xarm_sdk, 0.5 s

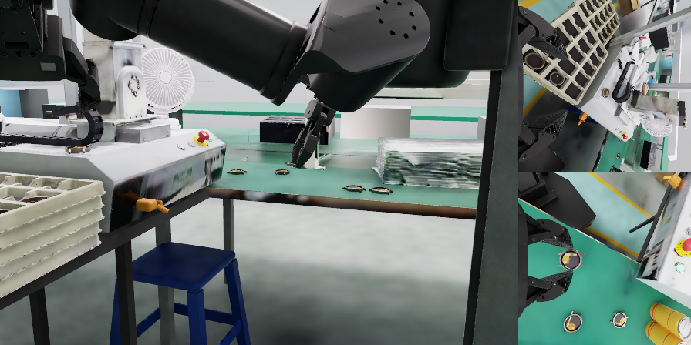R 333 -107 60, 24 34 -91, 75 -66 -4, 45. L 280 549 227, 71 -40 -58, -50 -86 -2, 92. Camera -342 827 277, 64 -74 -21, -76 -65 0
right.set_servo_cartesian([333.0, -106.9, 60.2, -177.4, -24.4, 47.6])
right.set_gripper_position(413)
left.set_servo_cartesian([279.6, 548.9, 227.0, -178.0, -54.7, -31.9])
left.set_gripper_position(850)

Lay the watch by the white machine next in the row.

right.set_servo_cartesian([330.2, -98.1, 61.0, -176.1, -24.9, 41.1])
right.set_gripper_position(286)
